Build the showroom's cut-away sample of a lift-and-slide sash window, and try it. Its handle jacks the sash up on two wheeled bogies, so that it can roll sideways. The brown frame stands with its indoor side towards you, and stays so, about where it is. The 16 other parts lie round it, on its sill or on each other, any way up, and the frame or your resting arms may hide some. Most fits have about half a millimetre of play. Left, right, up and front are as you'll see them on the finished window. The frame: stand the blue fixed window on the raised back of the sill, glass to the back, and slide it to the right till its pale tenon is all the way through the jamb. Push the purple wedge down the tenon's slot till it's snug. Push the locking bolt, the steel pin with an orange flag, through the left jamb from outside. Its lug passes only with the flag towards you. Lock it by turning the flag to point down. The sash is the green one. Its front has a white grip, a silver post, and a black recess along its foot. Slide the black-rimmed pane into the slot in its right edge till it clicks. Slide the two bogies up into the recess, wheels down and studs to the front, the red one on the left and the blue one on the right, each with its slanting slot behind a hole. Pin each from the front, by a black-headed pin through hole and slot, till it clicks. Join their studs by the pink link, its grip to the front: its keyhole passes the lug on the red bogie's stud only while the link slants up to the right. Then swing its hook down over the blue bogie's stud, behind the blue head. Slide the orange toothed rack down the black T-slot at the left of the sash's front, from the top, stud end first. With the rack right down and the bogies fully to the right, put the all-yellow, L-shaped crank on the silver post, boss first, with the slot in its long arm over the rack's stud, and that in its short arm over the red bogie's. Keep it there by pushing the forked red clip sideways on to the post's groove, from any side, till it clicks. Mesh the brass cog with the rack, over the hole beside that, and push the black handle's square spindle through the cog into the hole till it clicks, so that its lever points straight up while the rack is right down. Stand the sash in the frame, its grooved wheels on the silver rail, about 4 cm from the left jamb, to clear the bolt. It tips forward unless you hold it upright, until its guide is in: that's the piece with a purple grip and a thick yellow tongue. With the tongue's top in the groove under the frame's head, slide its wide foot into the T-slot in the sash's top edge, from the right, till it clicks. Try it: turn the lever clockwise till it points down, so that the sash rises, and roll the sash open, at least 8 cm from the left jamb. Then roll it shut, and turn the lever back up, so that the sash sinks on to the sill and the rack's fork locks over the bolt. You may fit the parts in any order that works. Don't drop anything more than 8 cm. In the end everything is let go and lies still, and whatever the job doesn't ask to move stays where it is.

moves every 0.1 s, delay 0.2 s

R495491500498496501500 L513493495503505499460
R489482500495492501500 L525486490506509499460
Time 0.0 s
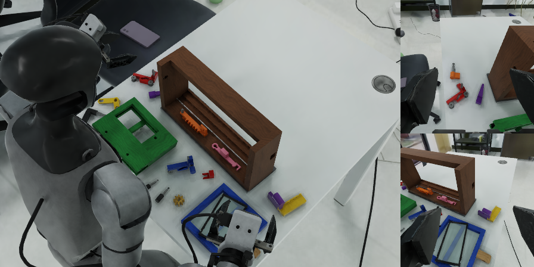C557 R523712349532527591594505466080e467718311 L458718458581530550553494416080e413728405

R488480500495491501500 L526485490506510499469
R486489503495490502500e505480480 L528483488507511499488
R484497507494487503500e503478480 L530482486508512499500
R485499509495488502500 L526484486507510499500
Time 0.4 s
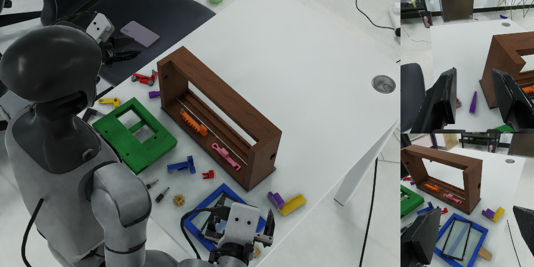C557 R520707350524532592596504474080e471714307 L465714455586526543545498411037e415728407

R485501511495487502500 L526484484508511499500
R484505512494487502500 L528482481509512499500
R485506510494488502500e505483489 L524483483509511500500
R485509511494488503500e504482489 L524483481509511500500
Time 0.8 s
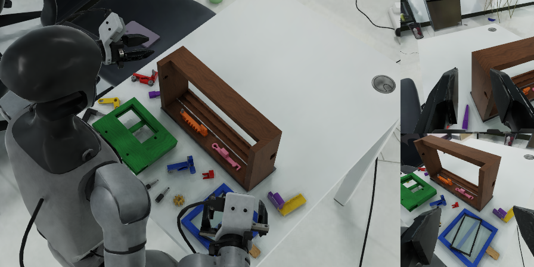C557 R515707353509540591599505488080e472709302 L474708450592522534533505406035e418727410

R484509513494486502500 L526482478510512500500
R487508513495488502500 L523484480509511499500
R485511513494488502500 L522485477510512500500
R483515515493486502500e514488498 L523483474512513500500
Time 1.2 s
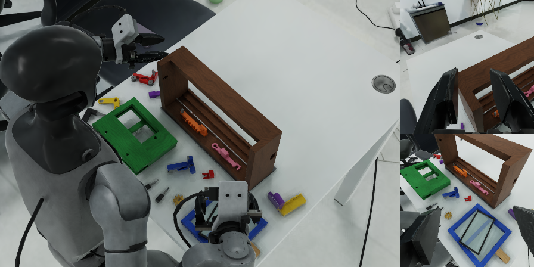C557 R510710357495547588600507502080e474704299 L482703444595518524521515403035e421725413

R487513512493489501500e512487497 L519486478510511500500
R485515514494488502500 L518487476510511500500
R483519516493486502500 L519486473512513500500
R487516513495489501500 L515488478510510500500e512495504
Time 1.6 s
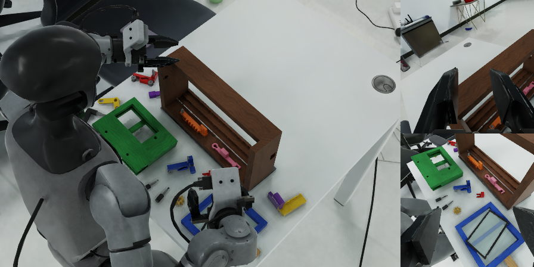C557 R505715363479555581598511518080e480700299 L490698435598516510506527404035e424723416

R487520512493489501500 L514491477510510500500e511496503
R486525515493487502500 L515491475512510501500
R489522512494489501500 L512492480511509501500
R490527510495492501500 L510494481510509501500
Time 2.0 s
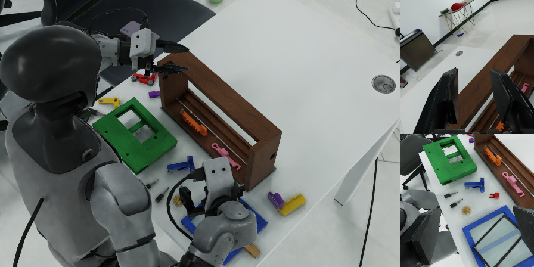C557 R499721369465559573593516533080e485700301 L495694425599515499493539408035e427721417

R490531511495493501500 L510496480510509501500
R490532512495492500500 L510494478510509500500
R494522506496495500500 L510496475512510501500
R498510502 L510497472515512501500
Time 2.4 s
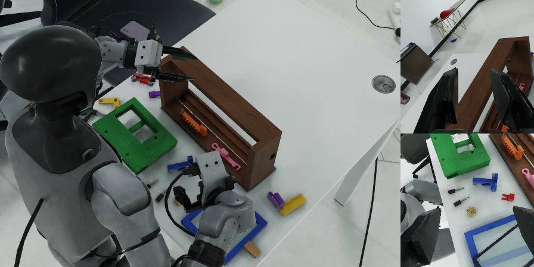C557 R495731374455562564588520542080e491701305 L498692417598517488481551416035e430719420

R502502501 L510499470517513502500
R503499502 L509502470517513503500
R503498502 L507505472517513503500
R503498502 L505507474516512503500
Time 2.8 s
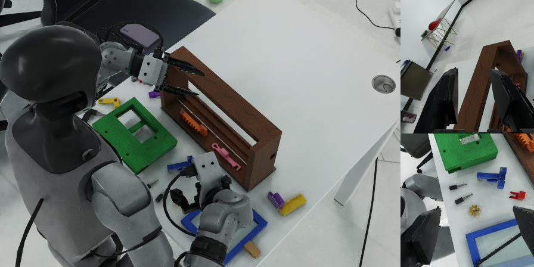C557 R493735374452564560587523545080e492702307 L501692406595522476468564430035e432716422

R502498502 L503504484511508502500
R502498501 L502504487510507502500
R502499501 L502505490510506502500e505498500
L502504489511506501500e506498499
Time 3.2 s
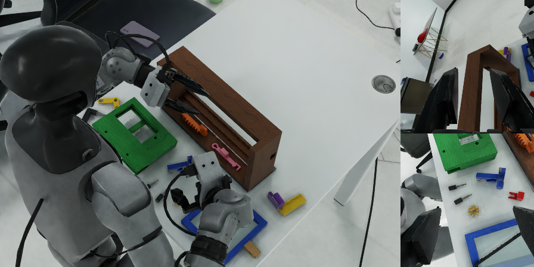C557 R494735374453564561587522545080e492702307 L502695397589531467456573448035e434712425

L502501495507503500500
L502500497506503500500
L502501498505502500500
L502501498506502500500
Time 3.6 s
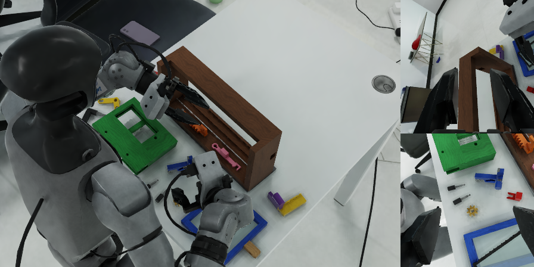C557 R494735375453564561587521545080e492702307 L502698393586537464450577460035e435712425

L501500499505502500500
L501499500505502499500
L501499500504501499500
L502499500504501499500
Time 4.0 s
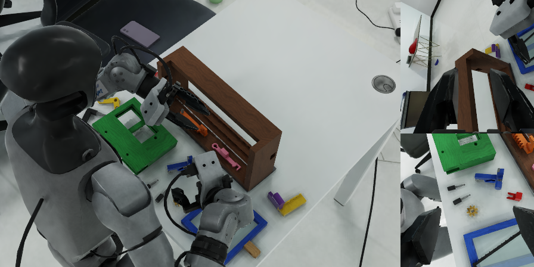C557 R494735375453564561587521545080e492702307 L502700391583540462447578466035e435711425

L502498500504501499500
L502496502
L502495503
L503494505
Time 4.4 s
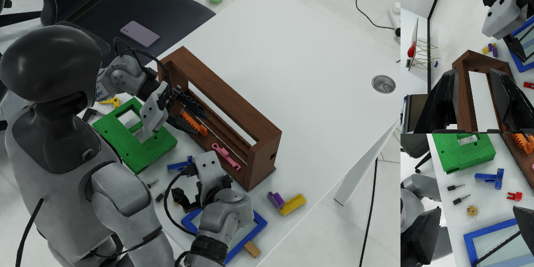C557 R494735375453564561587521545080e492702307 L501701389581543461445579472035e435710426

L503494505
L503494505
L502494505
L502495504
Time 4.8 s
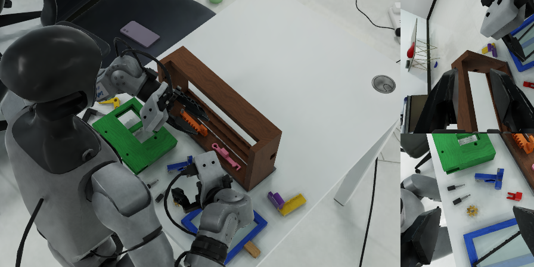C557 R494735375453564561587521545080e492702307 L501701389581544461445579473035e436710426

L501496502
L501498501
hold
hold
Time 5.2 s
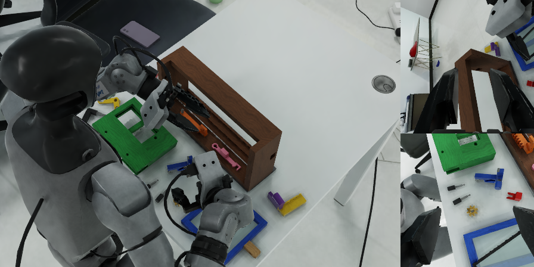C557 R494735375453564561587521545080e492702307 L502700390582542462446580473035e436710426

L498508495506504503500
L497517490512508505500
L494525487516512508500
L493528488517512509500
L491529492518512509500
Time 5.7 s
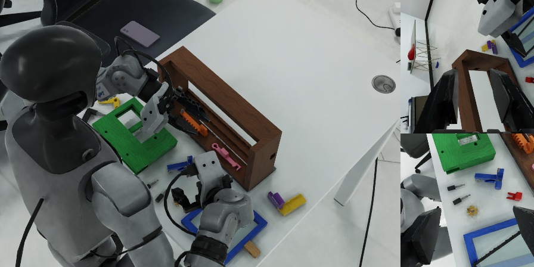C557 R494735375453564561587521545080e492702307 L501703388579548462443580483035e436708427

L490530495518512509500
L488531499517511510500
L487531501517511510500
L486532505517511511500
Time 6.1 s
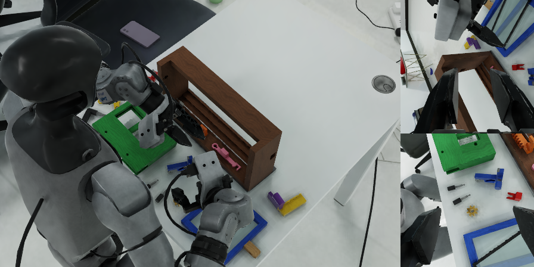C557 R494735375453564561587521545080e492702307 L498713386568563464435575508035e436705429

L485532508517511512500
L483531512517510513500
L481530514516510513500
L479529518516509513500
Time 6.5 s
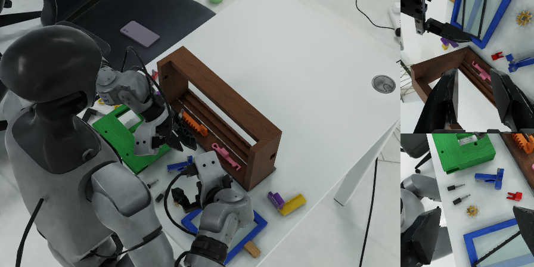C557 R494735375453564561587521545080e492702307 L493723389555578471429562532035e434702431

L478528520516509514500
L477526523515508514500
L476525525515508515500
L483517517510505510500
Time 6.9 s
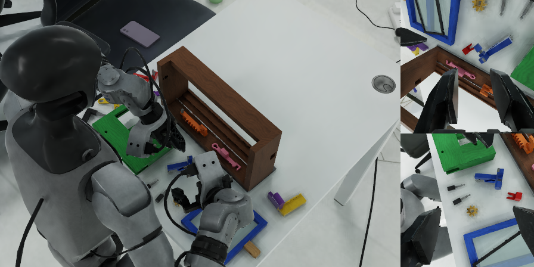C557 R494735375453564561587521545080e492702307 L487733396540590484425542551035e432699433

L483514517509505510500
L479515522510505512500e494485506
L482512519508504510500e496484505
L479513518507504511500
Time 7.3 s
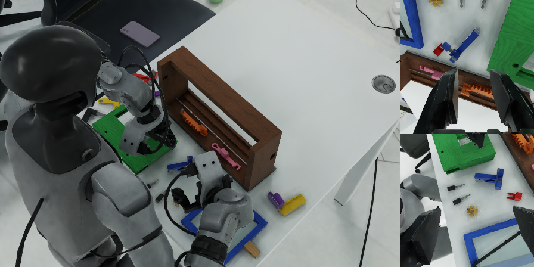C557 R494735375453564561587521545080e492702307 L481739404528596496425524561035e430696435

L475514521508505513500
L474512525509504514500
L477509522508504513500
L485506513504502508500
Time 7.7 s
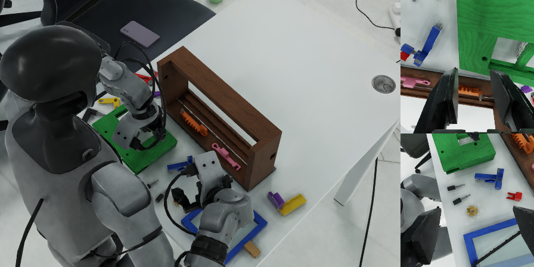C557 R494735375453564561587521545080e492702307 L474743413515599508426506567035e428691437

L487504511504502507500e499487502
L487503512504501507500e500486502
L485504512503501508500
L488506505500500506500
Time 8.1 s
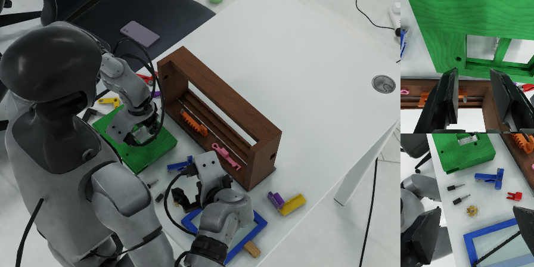C557 R494735375453564561587521545080e492702307 L469745419507598516429493570035e427689437

L491503504500500504500
L492502505501500504500
L492501506501500504500e500490501
L493501505501500503500e501489501
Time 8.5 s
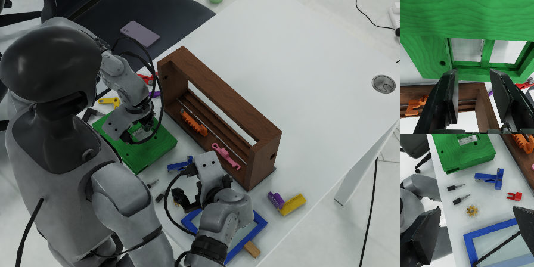C557 R494735375453564561587521545080e492702307 L466746422501598519430487571035e427686438

L493502504500499503500
L492503502500499504500
L494502503500499503500
L494501504500499503500
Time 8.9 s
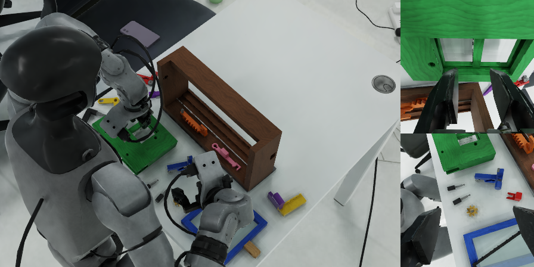C557 R494735375453564561587521545080e492702307 L464746424499598522432483571035e427684438

L495501502
L497500501
L498500500e502494500
L498500500e502494500
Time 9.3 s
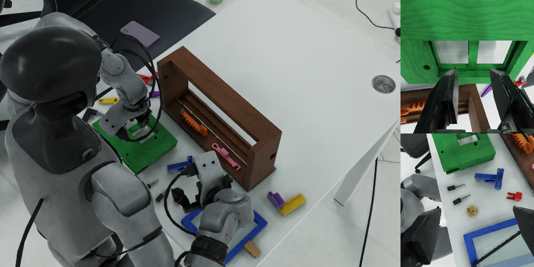C557 R494735375453564561587521545080e492702307 L463747425497597522432481571035e427684438

L497501499
L497502498
hold
hold
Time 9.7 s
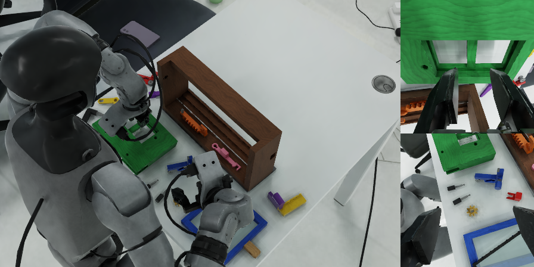C557 R494735375453564561587521545080e492702307 L463747425496597523432481571035e427682438

hold
hold
hold
L500508501
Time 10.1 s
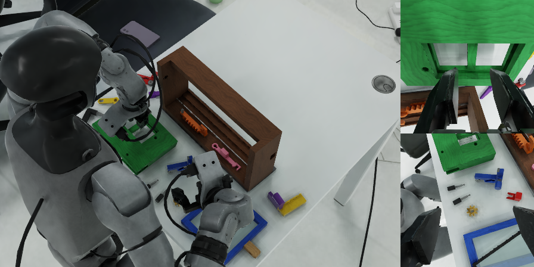C557 R494735375453564561587521545080e492702307 L462747425496598522432481571035e427682438

L499514502
L499517502500501500500
L500515503
L500512503
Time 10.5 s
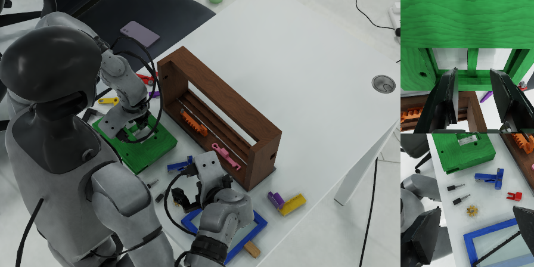C557 R494735375453564561587521545080e492702307 L462750425495598521431481570035e427684438

L500510502
L500508502
L500509501
L499509501
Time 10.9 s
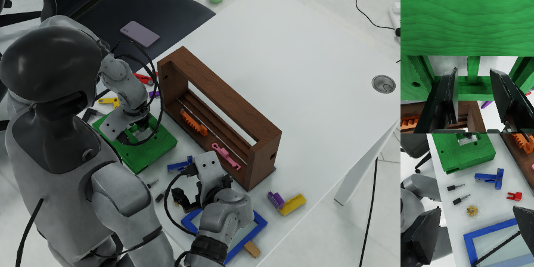C557 R494735375453564561587521545080e492702307 L462754426495598521431481570035e428686438

L499507501
L500505501
L500504500
L500503500
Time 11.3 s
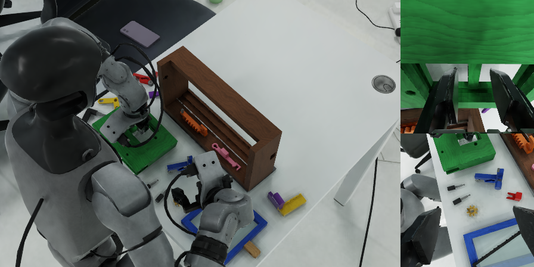C557 R494735375453564561587521545080e492702307 L462756427495598521431482570035e428687437

hold
L500501499500501500465
L500501499500501500465
L500501499500501500481
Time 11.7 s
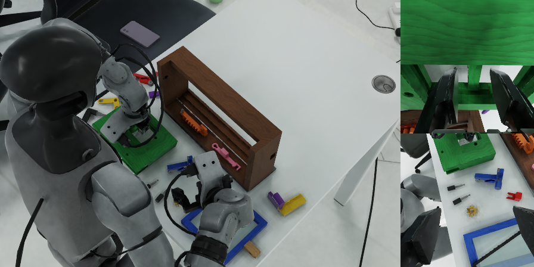C557 R494735375453564561587521545080e492702307 L462757427495598521431482570027e428687437

L499501499500501500488
L499501499500501500488
L499501499500500500488
hold
